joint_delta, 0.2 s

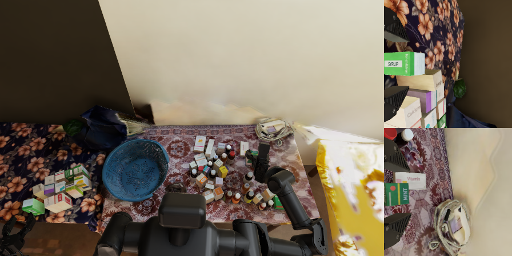R joints 5 -63 -10 -123 -95 44 -46, 520 -384 167, 76 -7 -64, -9 -100 0, 69. L joints 27 25 93 -78 11 19 -73, 102 800 138, 88 29 -38, 31 -95 0, 73. Camera -114 -42 1305, 57 3 -82, 6 -100 1

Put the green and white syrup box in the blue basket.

R499505517510529487518501 L500500500500500500500501
